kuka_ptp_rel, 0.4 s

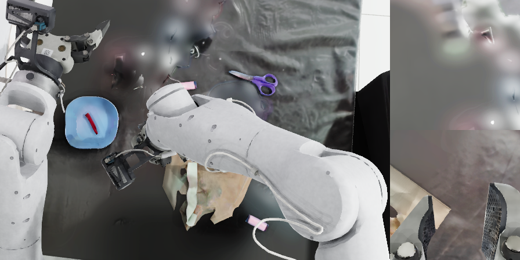R joints 19 -101 -47 -70 -21 -41 11, 363 112 85, -14 28 -95, 78 62 7, 33. L joints 71 -80 -93 -118 74 -5 -51, 561 251 333, 96 -14 -24, -15 -99 -2, 121. Camera 224 -5 1129, 19 2 -98, 12 -99 0

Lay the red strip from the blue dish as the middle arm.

R: PTP_REL {A1 -3.90, A2 1.54, A3 5.06, A4 0.10, A5 11.90, A6 11.30, A7 11.72}
R: GRIP(30.1)
